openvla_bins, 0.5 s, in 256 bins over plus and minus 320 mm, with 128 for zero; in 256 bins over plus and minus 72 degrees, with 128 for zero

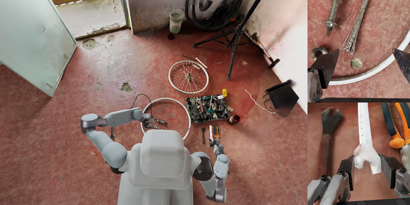R 588 372 1508, 4 -36 93, 100 5 -2, 36. L -32 209 1412, 35 41 84, -7 91 -41, 75. Camera 1557, 0 -40 -92

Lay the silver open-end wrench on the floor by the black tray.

128 130 132 128 128 128 0 128 128 128 128 128 128 188
